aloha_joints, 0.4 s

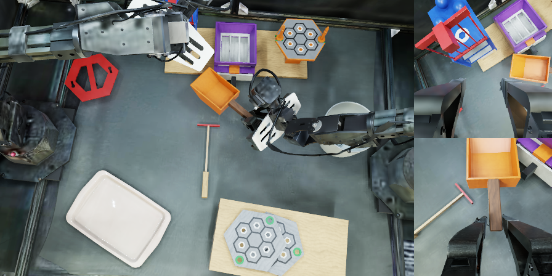R joints -4 3 42 -82 18 109, 98 -54 71, 36 61 -71, 80 -59 -10, 15. L joints 6 1 -10 33 93 -50, 154 115 307, 55 -1 -84, -43 -86 -28, 39. Camera -225 24 916, 29 2 -96, 10 -99 1
[0.104, 0.018, -0.179, 0.577, 1.631, -0.874, 0.59, -0.077, 0.047, 0.728, -1.427, 0.316, 1.897, 0.23]

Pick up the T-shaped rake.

[0.060, 0.007, -0.102, 0.501, 1.577, -0.616, 0.61, -0.316, 0.107, 0.599, -1.677, -0.069, 1.725, 0.00]
